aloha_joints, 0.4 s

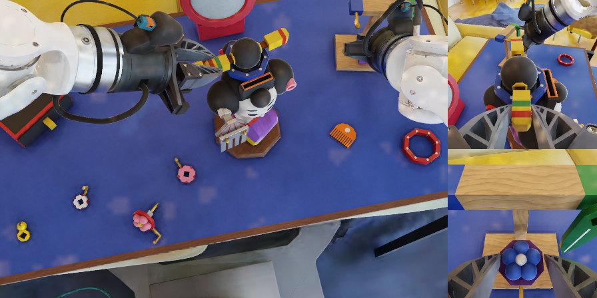R joints -53 -24 27 -107 101 17 -51, 506 -314 280, 64 -13 -75, -19 -98 1, 40. L joints -16 -32 34 -110 -77 10 -26, 419 -4 439, 19 -80 -57, -97 -24 1, 17. Camera 78 31 1036, 34 -5 -94, -15 -99 0
[-0.286, -0.562, 0.588, -1.915, -1.336, 0.168, -0.454, 0.21, -0.924, -0.411, 0.469, -1.872, 1.754, 0.292, -0.896, 0.50]

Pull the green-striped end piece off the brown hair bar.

[-0.252, -0.706, 0.572, -1.663, -1.289, 0.050, -0.730, 0.00, -0.936, -0.425, 0.457, -1.849, 1.736, 0.278, -0.880, 0.00]
